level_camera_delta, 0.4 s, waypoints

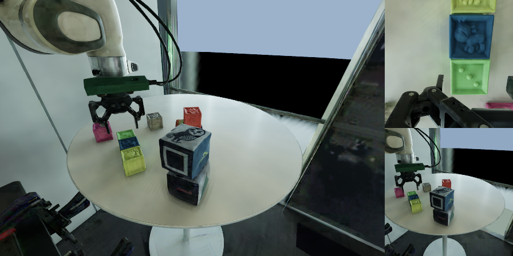R -218 249 417, 0 100 -2, -88 -1 -48, 80. Camera 324, 1 49 87, 100 -3 0

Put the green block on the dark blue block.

R503545505502499500500
